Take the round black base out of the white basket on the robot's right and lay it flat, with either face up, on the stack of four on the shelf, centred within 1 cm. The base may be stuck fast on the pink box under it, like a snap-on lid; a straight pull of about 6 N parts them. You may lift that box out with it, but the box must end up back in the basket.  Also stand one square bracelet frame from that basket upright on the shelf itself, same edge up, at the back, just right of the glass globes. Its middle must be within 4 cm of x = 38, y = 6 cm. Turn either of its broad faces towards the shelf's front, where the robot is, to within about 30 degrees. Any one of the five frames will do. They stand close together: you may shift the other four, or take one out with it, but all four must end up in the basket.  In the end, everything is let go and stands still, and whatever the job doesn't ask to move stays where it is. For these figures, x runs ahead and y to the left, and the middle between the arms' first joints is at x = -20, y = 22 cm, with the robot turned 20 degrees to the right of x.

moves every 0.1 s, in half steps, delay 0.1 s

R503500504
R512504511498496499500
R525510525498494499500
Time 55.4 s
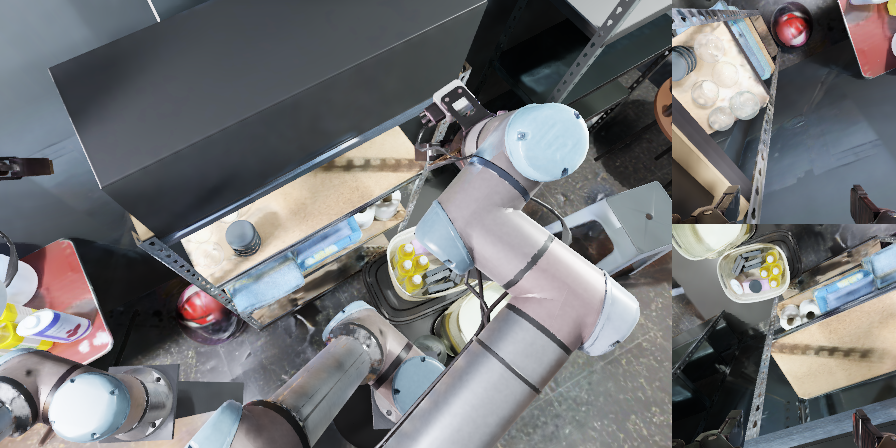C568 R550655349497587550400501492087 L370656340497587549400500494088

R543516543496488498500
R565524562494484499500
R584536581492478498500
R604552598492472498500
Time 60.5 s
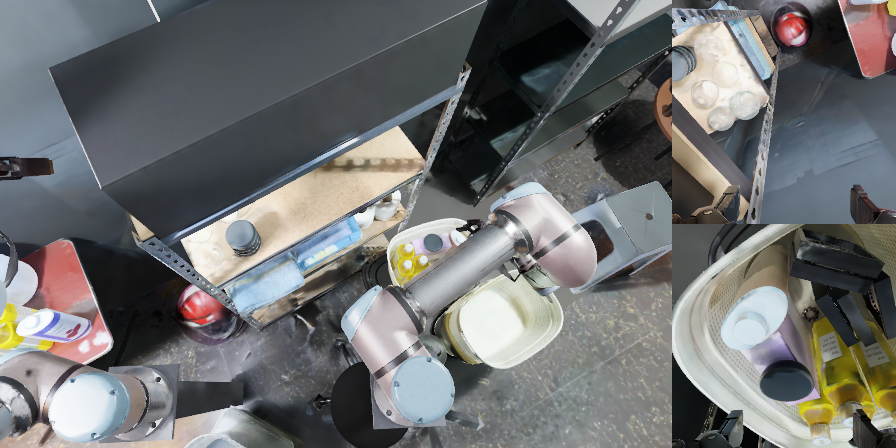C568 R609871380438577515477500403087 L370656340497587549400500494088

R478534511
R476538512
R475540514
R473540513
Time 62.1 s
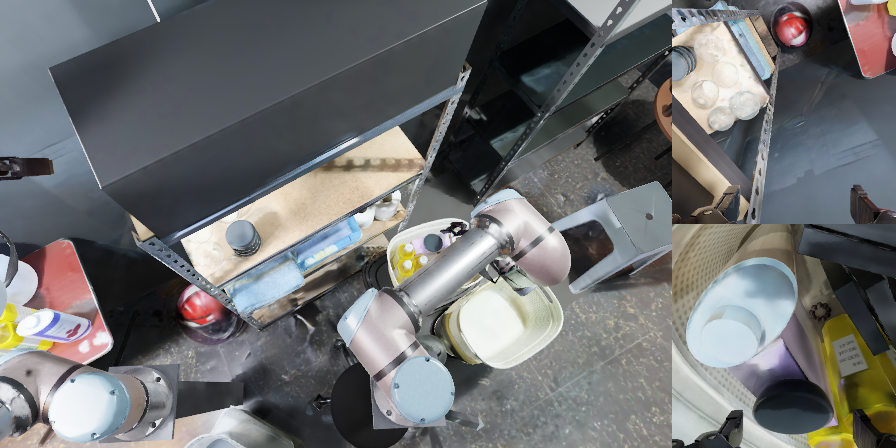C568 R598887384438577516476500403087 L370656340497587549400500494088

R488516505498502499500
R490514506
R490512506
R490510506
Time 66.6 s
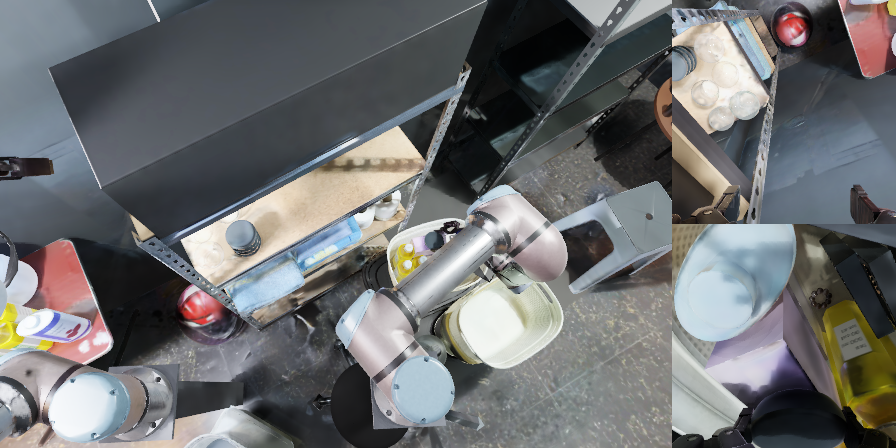C568 R593885385438577516475500403072 L370656340497587549400500494088

R504494505
R503496504
R504498502
hold
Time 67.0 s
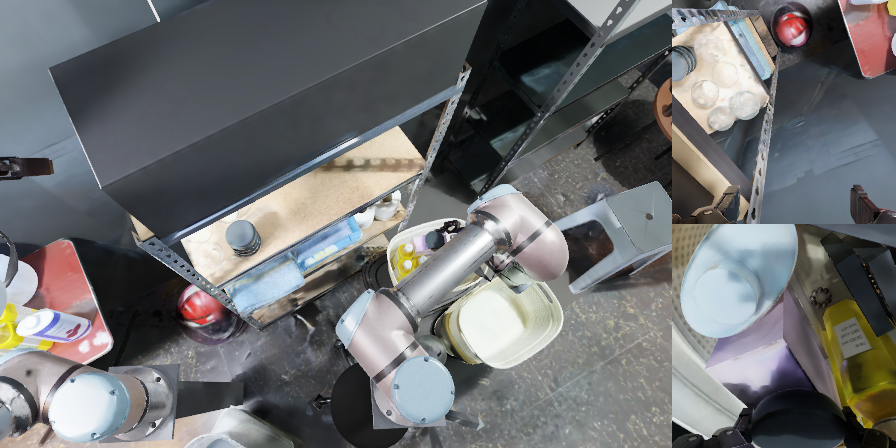C568 R593884386438577516475500403072 L370656340497587549400500494088

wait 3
R500492500 L505506491497502501500
R500482500 L510510481496502503500
R500472500 L515516472493504505500
R500464500 L519518465492504507500
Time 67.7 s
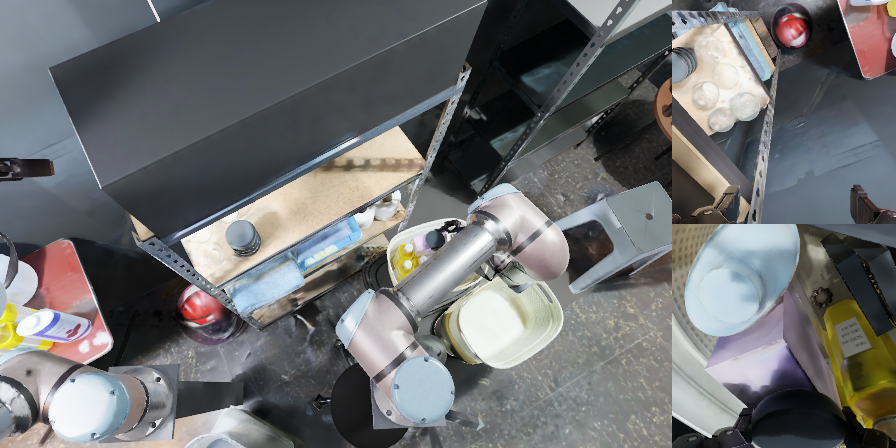C568 R594883386438577516475500403072 L370656339497587549400499494088

R498462499 L521520461492504507500
R498460499 L522522459492504507500
R498460499 L522522459492504507500
R500462500 L520520463492504507500
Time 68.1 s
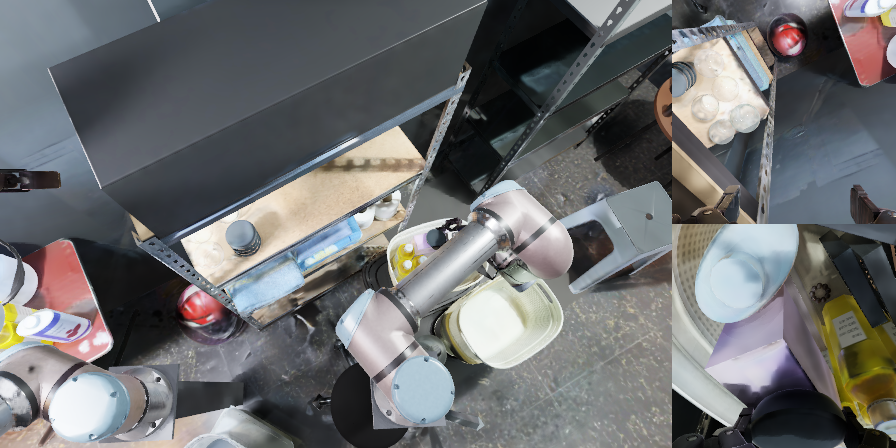C568 R594879386438577516475500403072 L372658335495589546400496496088

R500462500 L520520463492504507500
R500462500 L520520463492504507500
R500462500 L521520464492504507500
R498460499 L522522462492504507500
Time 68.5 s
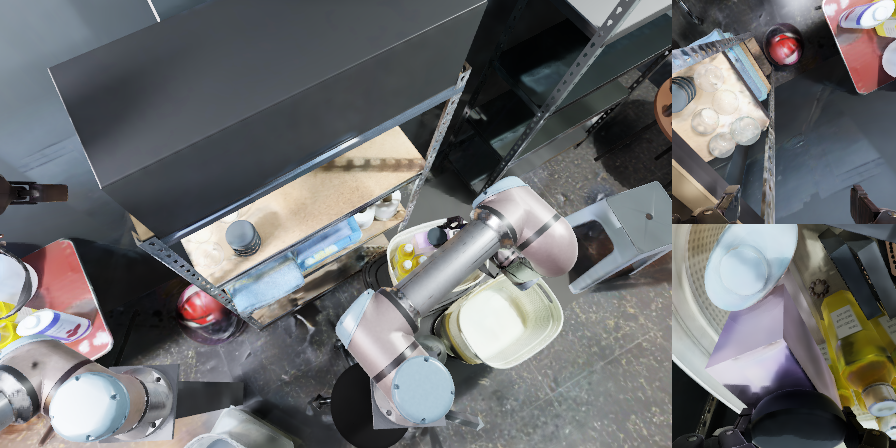C568 R594874386438577516475500403072 L375661330493590542400493498088

R498460499 L521522461492504507500
R498460499 L522522459492504507500
R498460499 L522522459492504507500
R498462499 L520520463492504507500
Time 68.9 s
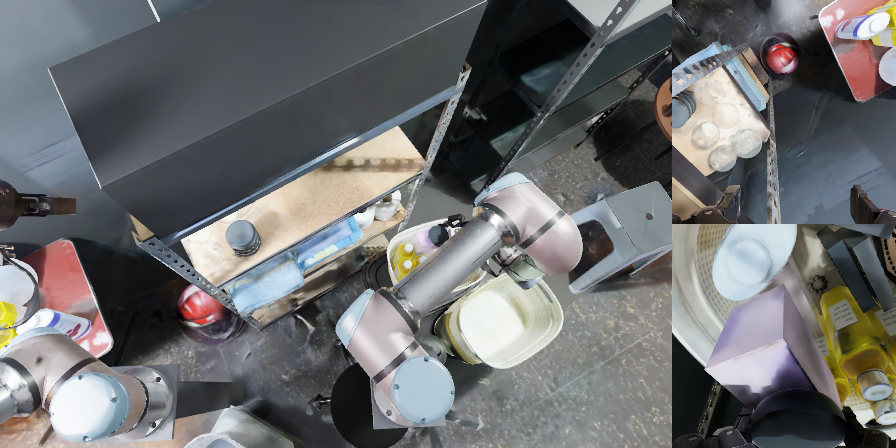C568 R594870386438577516475500403072 L378663326492591540400491500088

R498462499 L520520463492504507500
R498460499 L520520463492504507500
R498460499 L521522461492504507500
R498460499 L521522461492506507500
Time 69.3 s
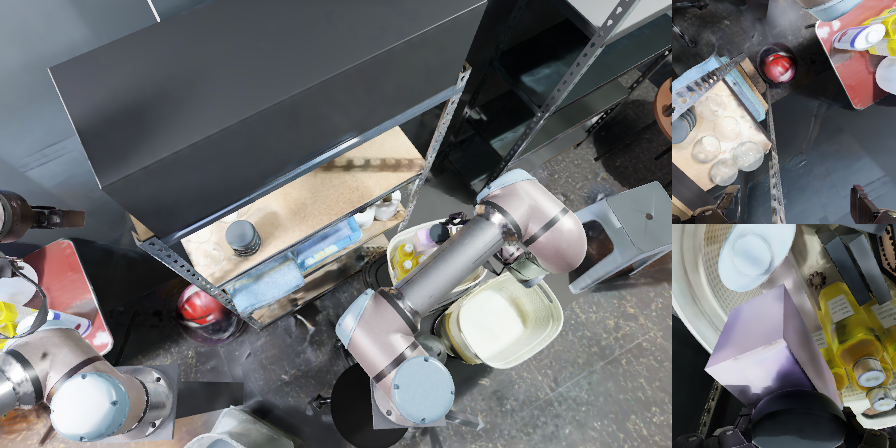C568 R594865386438577516475500403072 L380666321490592537401488502088

R498460499 L522522459492506507500
R498460499 L522522459491506509500
R498458499 L522522459491504509500
R498462499 L520520463494504508500
